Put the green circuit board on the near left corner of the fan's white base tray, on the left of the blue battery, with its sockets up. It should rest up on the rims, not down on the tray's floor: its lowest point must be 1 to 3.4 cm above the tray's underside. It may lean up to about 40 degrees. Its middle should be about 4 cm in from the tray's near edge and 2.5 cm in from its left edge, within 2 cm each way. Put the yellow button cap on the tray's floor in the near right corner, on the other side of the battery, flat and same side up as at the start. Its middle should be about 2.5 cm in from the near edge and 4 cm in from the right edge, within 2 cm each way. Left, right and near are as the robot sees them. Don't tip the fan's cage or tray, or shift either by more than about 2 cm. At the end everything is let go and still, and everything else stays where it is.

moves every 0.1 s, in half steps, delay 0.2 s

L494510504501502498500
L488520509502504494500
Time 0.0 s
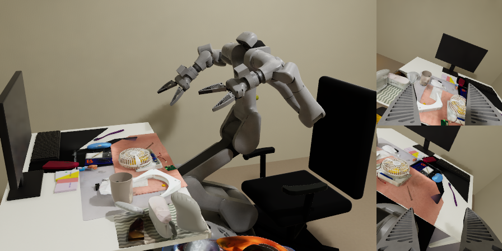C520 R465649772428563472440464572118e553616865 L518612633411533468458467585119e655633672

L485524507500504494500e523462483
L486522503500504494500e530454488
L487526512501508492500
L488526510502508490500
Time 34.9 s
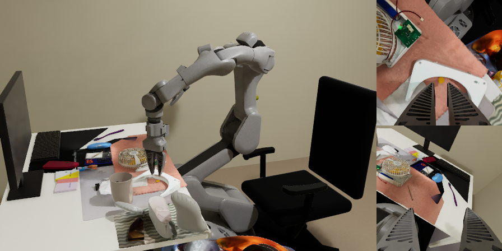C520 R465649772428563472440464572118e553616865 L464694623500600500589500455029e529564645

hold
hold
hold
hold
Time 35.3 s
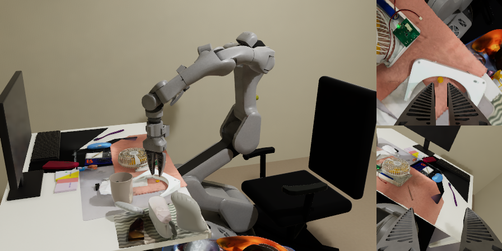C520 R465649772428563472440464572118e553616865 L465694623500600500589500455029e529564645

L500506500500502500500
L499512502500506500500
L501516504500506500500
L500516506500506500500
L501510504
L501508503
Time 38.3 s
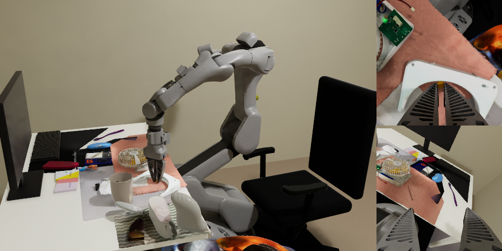C520 R465649772428563472440464572118e553616865 L465703623500600500588500452013e528570646

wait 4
L500480500
L500464500
L502444507
L505436515502500501500
L505456521502502501500
L506482524499504502500
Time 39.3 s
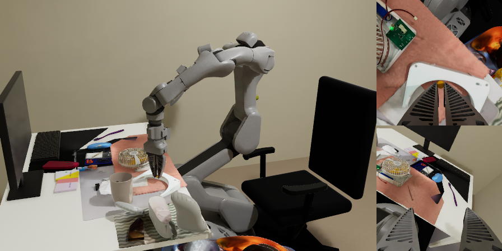C520 R465649772428563472440464572118e553616865 L465696624500600500587499451013e529564646

L509494527
L509494522500504500500
L510496521
L511498523500506500500
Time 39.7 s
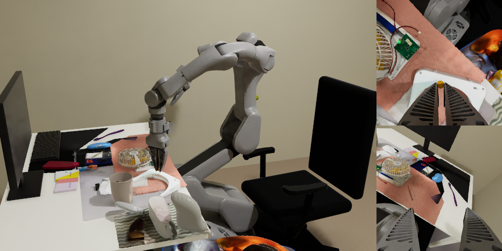C520 R465649772428563472440464572118e553616865 L467692630500600500586500449013e532557645

L511498523499506502500
L511498523499504502500e514484490
L511498523498504499500
L510498525500504500500
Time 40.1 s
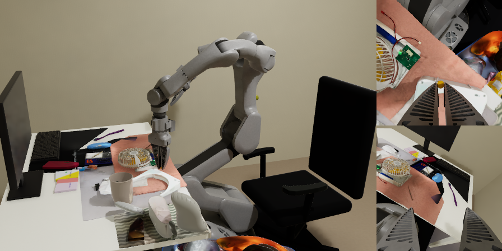C520 R465649772428563472440464572118e553616865 L469692635500600500584500446013e533554645

L510504521
L506508517499504502500
L506510513
L506510513
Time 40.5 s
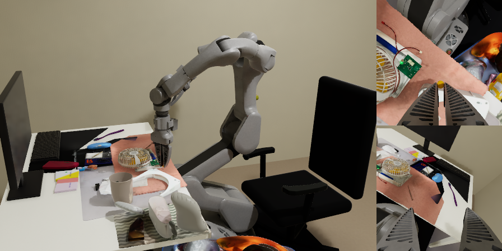C520 R465649772428563472440464572118e553616865 L471693641500600501583501444013e534552645

L506510513
L505510510
L502506505
L502508501
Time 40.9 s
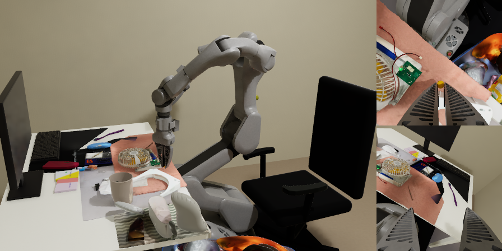C520 R465649772428563472440464572118e553616865 L473695644500600501583501444013e534552645

L501512498
L501514496
L501514496
L501514496
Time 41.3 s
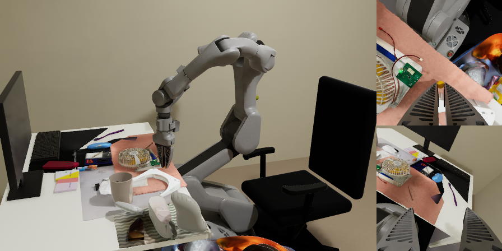C520 R465649772428563472440464572118e553616865 L473696645499600500582501443013e534552645

L501512496
L501512496
L499510496
L499510496
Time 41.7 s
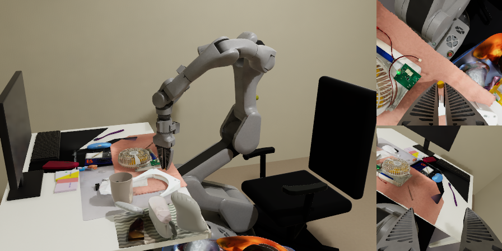C520 R465649772428563472440464572118e553616865 L473698645499600501582501443013e533553645

L501506496
L501506496
L501506496
L501508496
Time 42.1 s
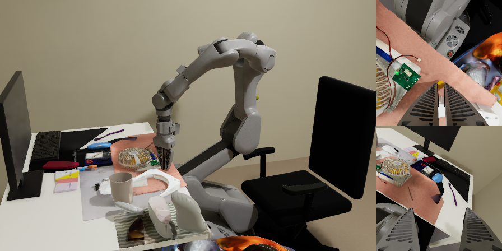C520 R465649772428563472440464572118e553616865 L473699645499600500582501443013e533554645

L501508496
L499508496
L499508496
L499508496
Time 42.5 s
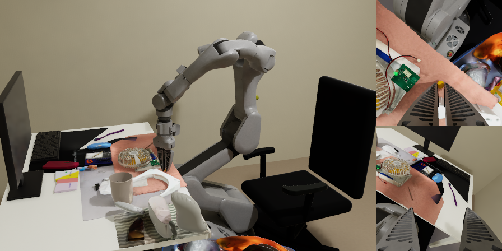C520 R465649772428563472440464572118e553616865 L473700645499600500582501443013e533555645

L501508496
L501508496
L501508496
L501508496
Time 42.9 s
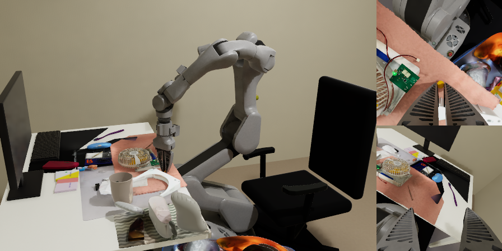C520 R465649772428563472440464572118e553616865 L473701645499600500582501443013e532555645

L499504496
L499502496
L499502496
hold
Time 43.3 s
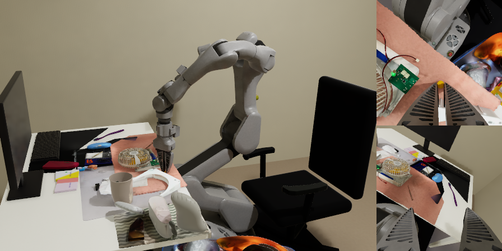C520 R465649772428563472440464572118e553616865 L473702645499600500582501443013e532556645

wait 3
L500502500
hold
L502502501501502498515
L500502500500502500515
L501500503500500500510
hold
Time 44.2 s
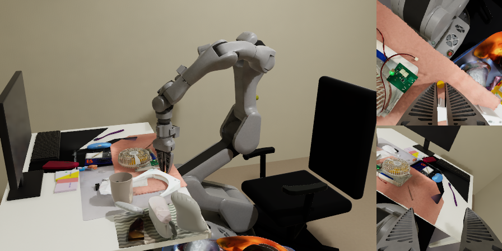C520 R465649772428563472440464572118e553616865 L473703644500600500582500443022e532556645

hold
hold
L497490501488500509500
L497482501474500518500
L496482499468502523500
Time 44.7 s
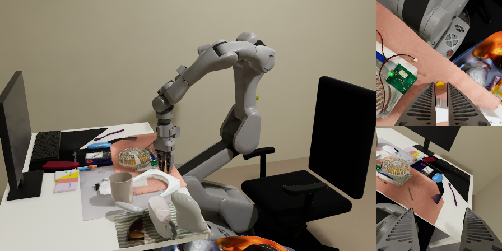C520 R465649772428563472440464572118e553616865 L473703644499600499582500443027e532555646

L496484499468502523500
L498490499467502522500
L497492501467502522500e480502531
L497496503468502523500e471518534
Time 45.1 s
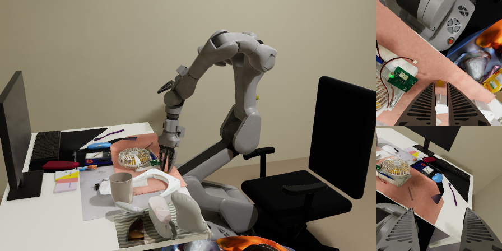C520 R465649772428563472440464572118e553616865 L473700644485596478583500444027e533547651

L505502504469500521500
L504502506469502521500
L505504508469502521500
L510510508470502519500
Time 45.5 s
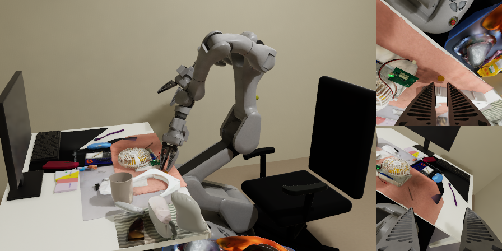C520 R465649772428563472440464572118e553616865 L472698643470585457583501444027e527551659

L511512510473502516500
L511514510481502510500
L507512509481502510500
L505508504478500513500
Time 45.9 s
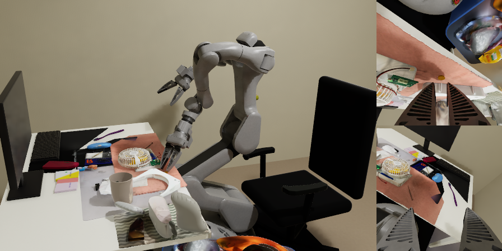C520 R465649772428563472440464572118e553616865 L472698644459570442582501443027e518563673

L491502512479504516500e501544673
L489500513484504514500e507536628
L489502517490506509500e508528584
L490506522499506504500
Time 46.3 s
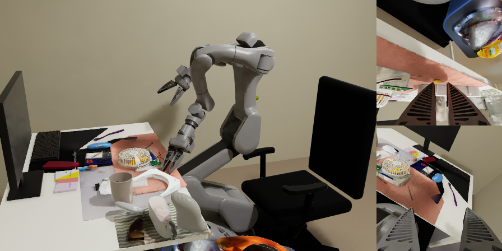C520 R465649772428563472440464572118e553616865 L474699642456560433583499445027e516570691

L500506506
L502504501
L504504501
L504504501
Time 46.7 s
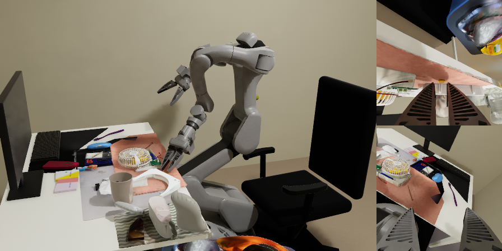C520 R465649772428563472440464572118e553616865 L472699645452557433582501442027e517573700

hold
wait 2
L500502500500500500494
L503504499500500500494
L503506499
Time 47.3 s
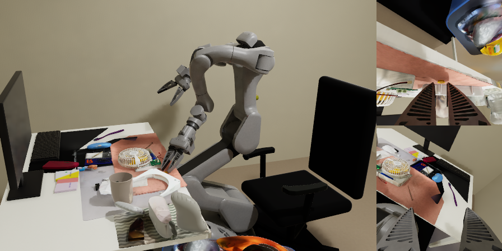C520 R465649772428563472440464572118e553616865 L473700645453557433582501443026e517573700

L501504498
L499502497
hold
Le502500511
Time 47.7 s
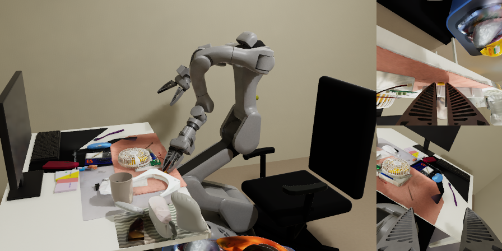C520 R465649772428563472440464572118e553616865 L473701645453557433582501443021e516574700

Le502500511
hold
hold
hold
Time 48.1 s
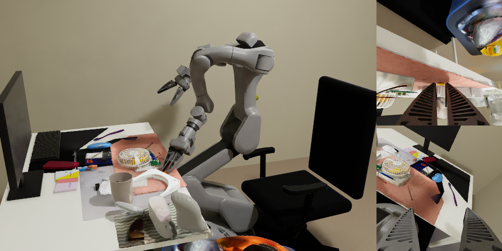C520 R465649772428563472440464572118e553616865 L473701645452557433582501443021e517574701

L501500498
L501496498
L501496498
L499498496
L498498495
L498498495
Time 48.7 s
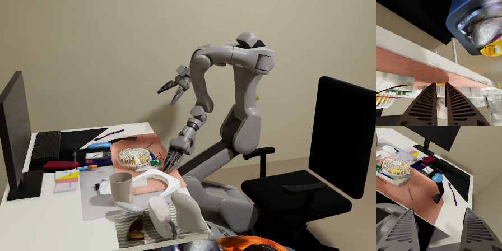C520 R465649772428563472440464572118e553616865 L473701645453557433582501443021e517574701

L498500495
L497502497
L497502497
hold
hold
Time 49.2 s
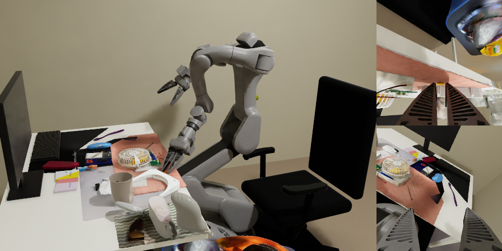C520 R465649772428563472440464572118e553616865 L473701644453557433582501443021e517574701

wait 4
L499494502
L499488502
L499490502
L498492499
L496496499
L494498498
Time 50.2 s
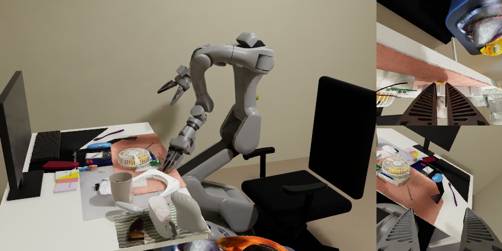C520 R465649772428563472440464572118e553616865 L473700644453557433582500443021e517573701

L495498496
L493496495
L492496497
L492498499
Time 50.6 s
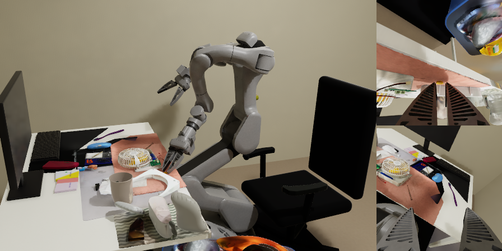C520 R465649772428563472440464572118e553616865 L473700643453558433582500443021e517573701

L492498499
L496500501
L496502501
L496502501
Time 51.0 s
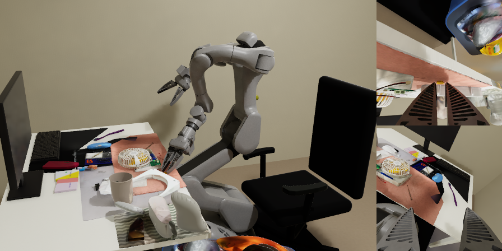C520 R465649772428563472440464572118e553616865 L473700643453557433582500443021e517573701

L496502501
L497504501
hold
hold
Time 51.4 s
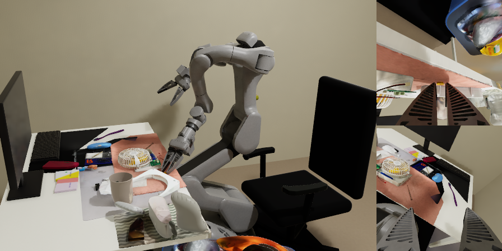C520 R465649772428563472440464572118e553616865 L473701643453557433582501443021e517574701

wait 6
L499502504500502500490
L499502504500502500490
L499502504500502500494
L497502503
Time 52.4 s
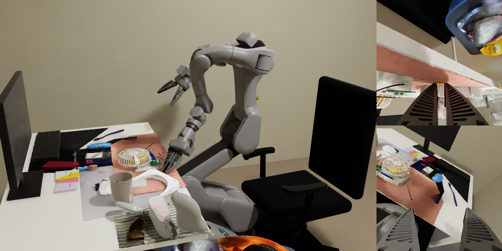C520 R465649772428563472440464572118e553616865 L473701642453557433582500443015e517574701

L497502503
L499502504
L499502504
L499502504
L499500504
L499500504
L499502504
L497502503
L497500503
L499502504
L499490504
L499480504
L497480503509496503500
L496486499517492506500
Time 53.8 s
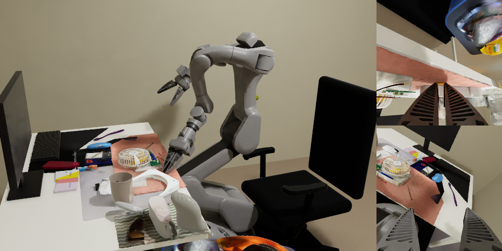C520 R465649772428563472440464572118e553616865 L473700643453557433582500442013e517573699

L501486492526488511500
L502486490531486513500
L504486484533484514500e511438434
L504490489535484515500e518436449
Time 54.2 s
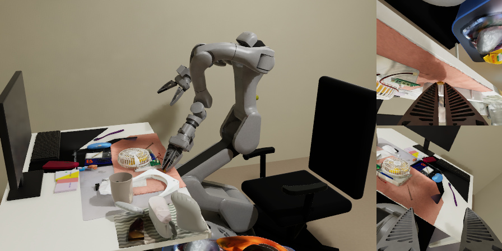C520 R465649772428563472440464572118e553616865 L472699644452564440584513447013e517566690

L493486495535486515500
L498490493533484514500
L496490492533486514500
L498494495535486515500
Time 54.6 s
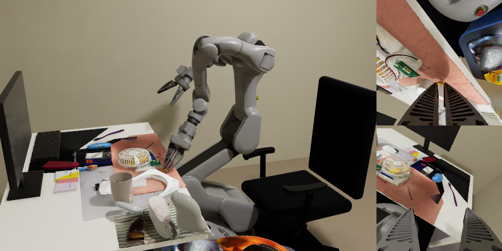C520 R465649772428563472440464572118e553616865 L473698643452573452587532461013e520555676

L497492497535486515500
L497494497535486515500
L496494499535486515500
L496492501534486517500e563494404
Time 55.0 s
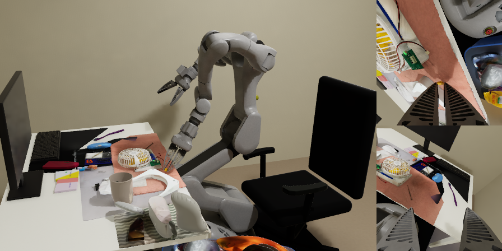C520 R465649772428563472440464572118e553616865 L474698642449579465586547479013e527550659

L496492501534486517500e570504400
L501498496535484515500
L499498497536486513500
L494494498535486515500
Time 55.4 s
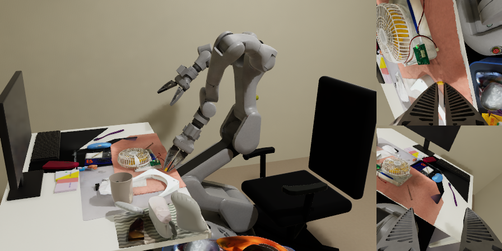C520 R465649772428563472440464572118e553616865 L474698642443580480581558500013e539549642

L492488499534486517500e595530420
L492488499534486517500e606540419
L498492493537482516500
L495490496537484516500
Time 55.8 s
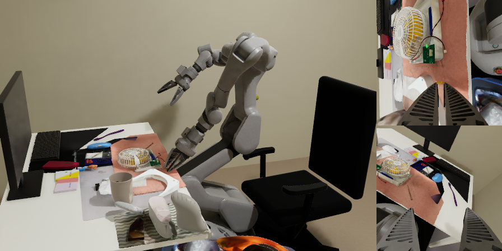C520 R465649772428563472440464572118e553616865 L474698642437577494575563522013e554553628

L495490496535484515500
L496494492535482515500
L498494495535484515500
L499496496535484515500
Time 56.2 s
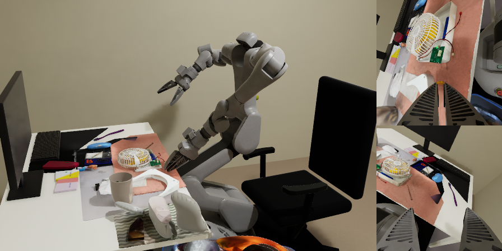C520 R465649772428563472440464572118e553616865 L474698642430571506565561544013e576565617

L499498496535484515500
L503502497536486513500
L505506498536486511500
L509510499535486510500
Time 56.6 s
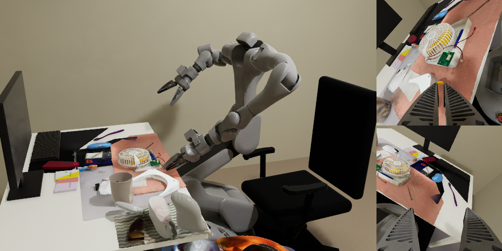C520 R465649772428563472440464572118e553616865 L473696642421560515554554565013e589576615

L512514502535486510500
L513516505535488510500
L512520507535488510500
L512522507535488510500
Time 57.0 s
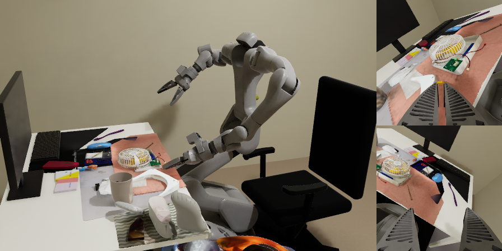C520 R465649772428563472440464572118e553616865 L472695642414547520541540582013e587583614

L514522509535488509500
L514524509533490508500
L510520508519494505500
L511520510518494504500
